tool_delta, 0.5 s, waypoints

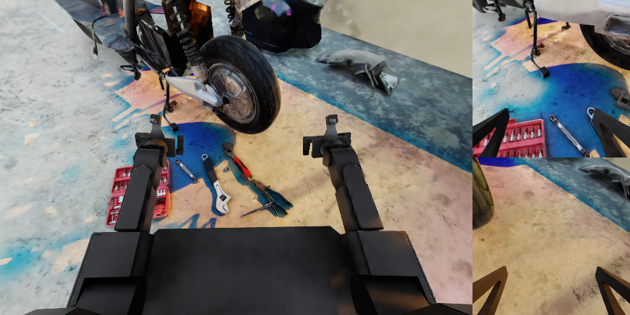R 302 525 383, 9 56 82, 99 -17 0, 99. L -256 518 384, -11 53 84, 99 16 3, 99. Base. Camera 785, 0 87 50, 100 0 0

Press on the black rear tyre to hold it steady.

R500500500500500500499 L500500500 B523507486
